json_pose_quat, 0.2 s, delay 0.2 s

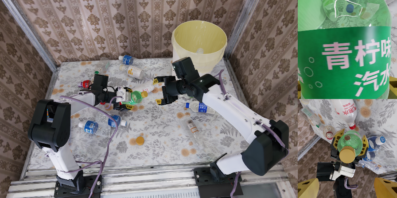R 314 -63 246, 36 65 -67, -83 -10 -54, 63. L 366 57 110, 10 -87 -49, -95 6 -31, 58. Camera -117 -11 860, 54 -2 -84, -7 -100 -2
{"right": {"position": [0.314, -0.063, 0.246], "rotation": [0.402, -0.740, 0.537, 0.047], "gripper": 0.063}, "left": {"position": [0.366, 0.057, 0.110], "rotation": [0.263, 0.531, -0.680, 0.432], "gripper": 0.058}}

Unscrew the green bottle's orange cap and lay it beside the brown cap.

{"right": {"position": [0.326, -0.037, 0.250], "rotation": [0.415, -0.744, 0.521, 0.053]}, "left": {"position": [0.371, 0.058, 0.141], "rotation": [0.255, 0.510, -0.675, 0.468], "gripper": 0.018}}
